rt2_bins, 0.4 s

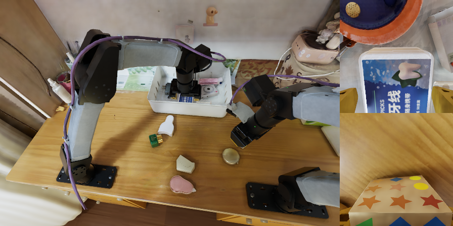R 188 -216 29, 14 13 -98, 66 -75 0, 56. L 344 -1 37, 20 0 -98, -2 -100 0, 70. Camera -103 -35 543, 57 14 -81, 13 -99 -8

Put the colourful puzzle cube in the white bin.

0 128 128 133 128 128 127 214 126 132 152 129 129 125 61
